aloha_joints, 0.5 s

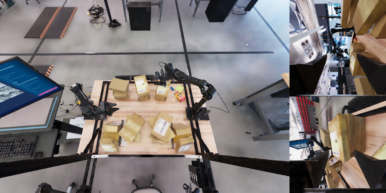R joints -44 95 72 -19 -36 62, 237 -66 226, -1 84 -54, 2 -54 -84, 67. L joints -48 29 25 4 -63 90, -34 222 310, 26 -97 -1, 0 1 -100, 78. Camera -302 8 1051, 43 1 -90, 0 -100 -1
[-0.832, 0.509, 0.445, 0.064, -1.108, 1.574, 0.98, -0.763, 1.663, 1.261, -0.324, -0.635, 1.079, 0.85]

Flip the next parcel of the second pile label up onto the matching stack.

[-0.829, 0.522, 0.451, 0.045, -1.099, 1.562, 1.00, -0.578, 1.079, 0.729, -0.134, -0.732, 1.321, 0.95]
